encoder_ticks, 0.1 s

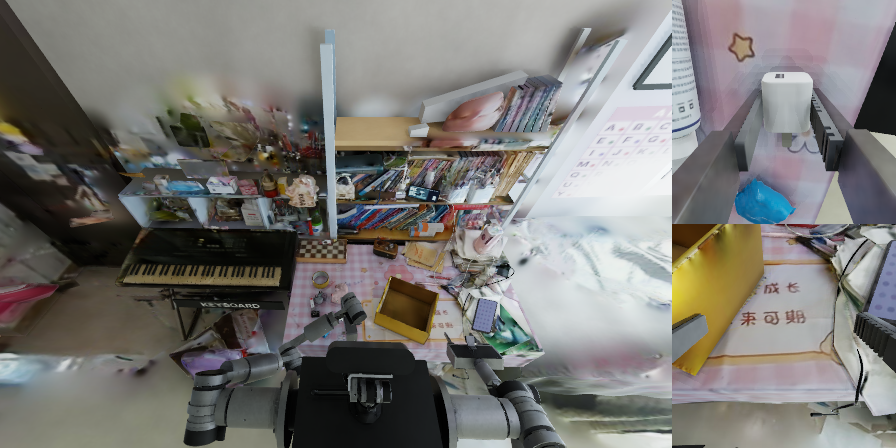R joints 65 -68 -68 -138 28 65 2, 314 -412 129, 78 -3 -62, -1 -100 3, 92. L joints -115 -117 147 -75 -8 109 16, 359 28 23, 0 -1 -100, -98 -18 0, 26. Camera -112 44 1203, 70 4 -72, 4 -100 -2
2783,1270,1274,475,2362,2791,2075,92,740,716,3722,1200,1955,3293,2233,26

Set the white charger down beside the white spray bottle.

2783,1270,1274,475,2362,2791,2075,92,740,716,3722,1200,1955,3293,2234,11
